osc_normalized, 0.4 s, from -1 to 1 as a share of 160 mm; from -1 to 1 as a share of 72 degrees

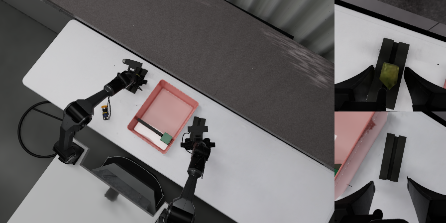R 398 -202 105, 27 10 -96, 56 -82 7, 64. L 512 256 44, 41 12 -90, 30 -95 0, 59. Camera 251 -132 1303, 15 11 -98, 56 -83 0

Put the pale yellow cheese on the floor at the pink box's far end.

[-0.001, 0.008, 0.000, -0.002, 0.001, 0.002, -0.27, 0.000, 0.000, 0.000, 0.000, 0.000, 0.000, -0.20]
